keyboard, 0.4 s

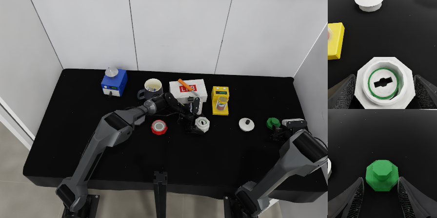R 497 910 554, -9 50 86, 99 -1 11, 43. L 169 941 586, 76 64 -11, -16 1 -99, 76. Camera 961, 0 81 58, 100 0 0

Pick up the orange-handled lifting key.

R> a25 r11 w3 e2 l6 L> a13 r10 w1
